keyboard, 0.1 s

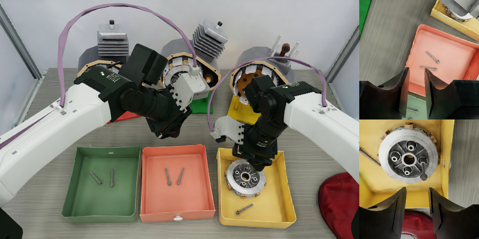R 208 607 323, -17 98 3, 19 0 98, 32. L -9 517 362, 60 76 26, 39 1 -92, 23. Camera 709, 0 80 60, 100 0 0

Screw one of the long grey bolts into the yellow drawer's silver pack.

R> f1
